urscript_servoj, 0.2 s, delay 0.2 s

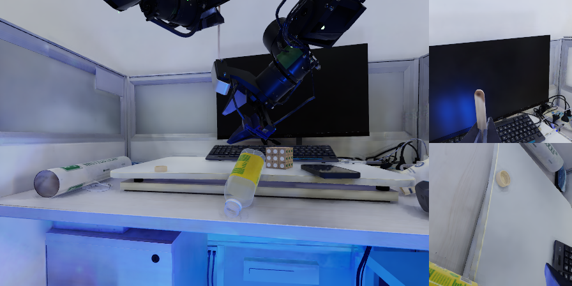R joints 21 102 74 -9 -23 -77, 445 -53 170, 51 63 -59, 72 6 69, 87. L joints -30 110 98 23 12 0, 511 -36 411, 73 -67 16, -68 -74 0, 5. Camera -27 -11 145, 100 -2 -3, -2 -100 -1
servoj([0.3728, 1.7783, 1.2855, -0.1538, -0.4059, -1.3475]) # right
rq_move(1) # right
servoj([-0.5178, 1.9152, 1.7133, 0.4093, 0.2020, 0.0036]) # left
rq_move(242) # left

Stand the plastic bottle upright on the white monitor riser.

servoj([0.4315, 1.7725, 1.3133, -0.3354, -0.2448, -1.6342]) # right
rq_move(255) # left
